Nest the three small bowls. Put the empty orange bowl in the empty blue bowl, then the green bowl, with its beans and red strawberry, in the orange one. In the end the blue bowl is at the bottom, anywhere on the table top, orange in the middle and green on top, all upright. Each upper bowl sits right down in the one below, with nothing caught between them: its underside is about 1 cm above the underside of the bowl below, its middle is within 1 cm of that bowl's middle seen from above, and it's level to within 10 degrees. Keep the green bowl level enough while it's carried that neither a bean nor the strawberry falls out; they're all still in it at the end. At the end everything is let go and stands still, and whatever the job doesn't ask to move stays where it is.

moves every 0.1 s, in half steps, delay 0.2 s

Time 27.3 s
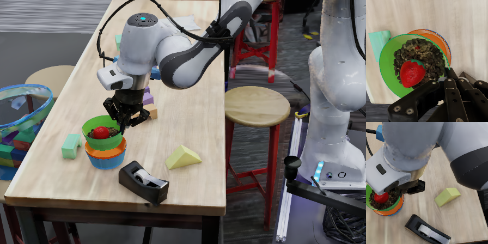C535 R458686510478597507594523474002e579575522

R498512501
R497526502
R495544503
R491560504
R488564504
R485562503
R482548503
R482534503
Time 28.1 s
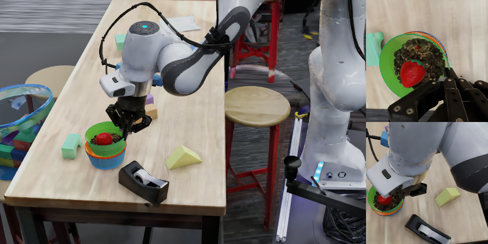C535 R459693510479598506594522474002e577576522

R483522504
R485516503
R485512503
R485510503
R485510503502500503514
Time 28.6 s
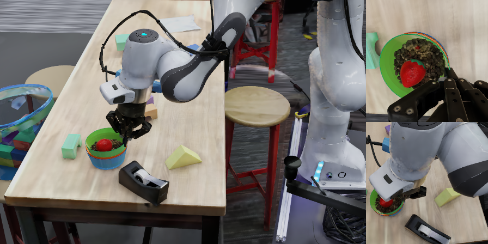C535 R459697510479598505594521473002e574577522

R485510503502500503514
R488510504501500502512
R491510504
R492508503
R494504502
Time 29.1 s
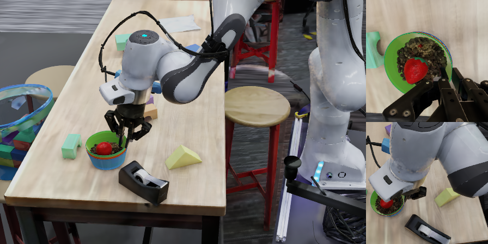C535 R458698510478597506594523474016e573578522

R494500499
R498498497
R498498497
hold
hold
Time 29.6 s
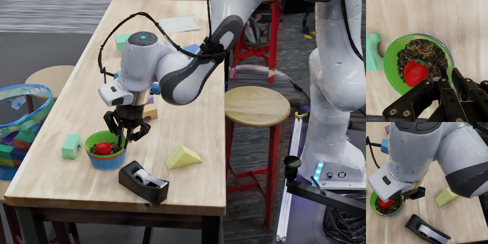C535 R457699511478597506594523474016e572578522

R502476499
R503454500
R504416502502500499540
R511382502500500497540
R516378501500500497540
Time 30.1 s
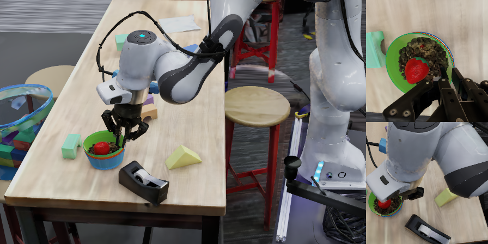C535 R456697510477597506594524474016e572578522

R522388499499500496540
R525428497497498495540
R525466494497498495540
R523490494495496493536
R523502494495496493527
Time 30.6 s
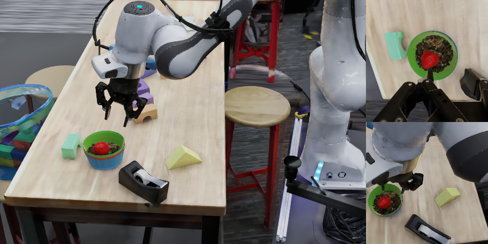C535 R454678511476597508593526473057e580575522

R521502495495496493519
R521502495495496493510
R519500496497496495500
R515498497
R512496499
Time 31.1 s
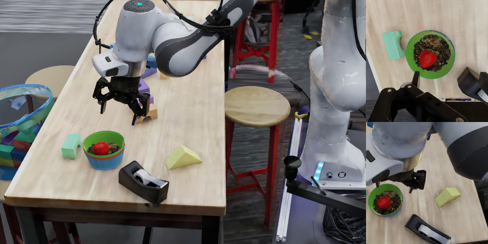C535 R455678511477597507593524473089e581575522

R508496501
R506498501
R504500502
hold
hold
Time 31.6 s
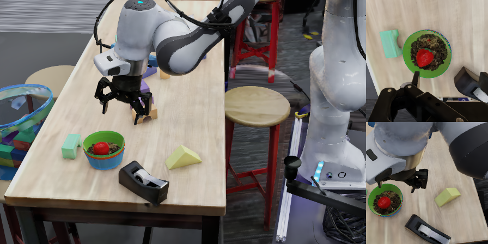C535 R457677510478597506594523474089e582574522

hold
hold
hold
hold
hold
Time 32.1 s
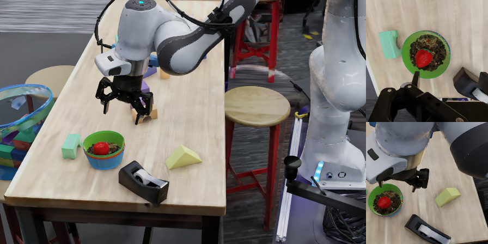C535 R457677511478597506594522474089e582574522

hold
hold
hold
hold
hold
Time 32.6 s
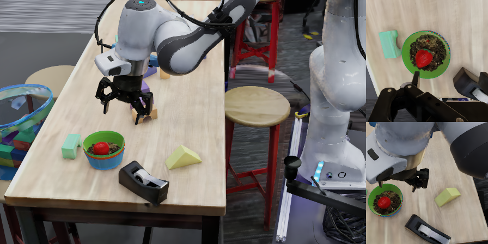C535 R457677511478597506594522474089e582574522

hold
hold
hold
hold
hold
